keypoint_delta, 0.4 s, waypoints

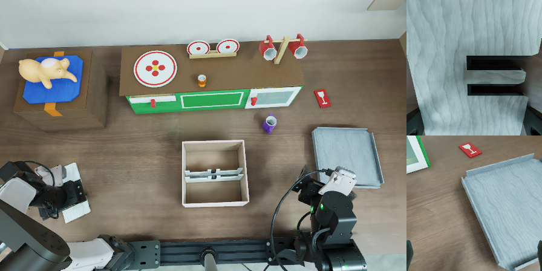R 330 672 131, 33 50 80, 92 3 -39, 94. L -401 778 75, 0 100 1, 90 0 44, 77. Camera 791, 0 94 35, 100 0 0

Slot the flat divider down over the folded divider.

R499487503501510490486506503 L504494498487502500499499505
